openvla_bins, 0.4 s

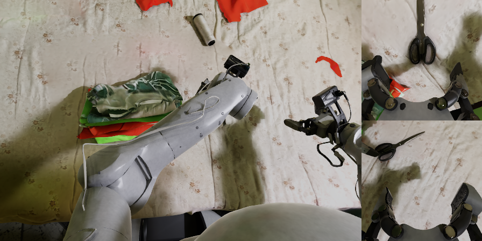R 360 -28 823, -51 -44 74, 84 -46 29, 120. L 121 -66 864, 2 -4 100, 84 54 1, 121. Camera 854, 18 -29 -94

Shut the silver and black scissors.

128 128 128 128 128 128 253 129 130 137 128 126 124 255
